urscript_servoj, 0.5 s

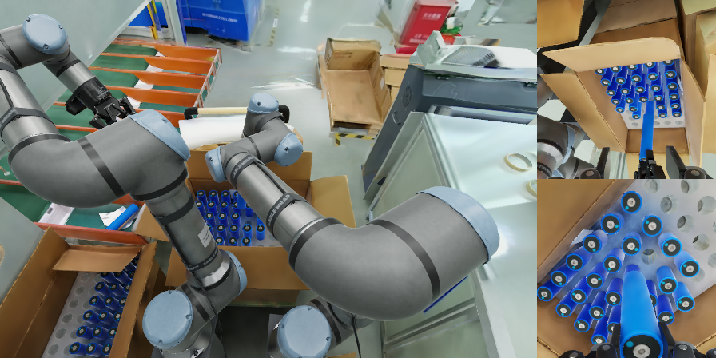R joints -54 -88 -112 -70 103 73, 415 48 333, -12 19 -97, -62 -78 -8, 35. L joints -42 -112 -60 -136 77 -29, 454 382 483, -22 -60 -77, 97 -18 -13, 51. Camera -124 -67 1063, 62 4 -79, 10 -99 3
servoj([-0.9482, -1.5335, -1.9481, -1.2132, 1.8031, 1.2794]) # right
rq_move(153) # right
servoj([-0.7243, -1.9488, -1.0496, -2.3666, 1.3384, -0.5127]) # left
rq_move(108) # left

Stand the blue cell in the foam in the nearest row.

servoj([-0.9382, -1.6395, -2.0946, -1.0240, 1.7552, 1.3245]) # right
rq_move(255) # right
servoj([-0.7202, -1.9503, -1.0474, -2.3688, 1.3416, -0.5095]) # left
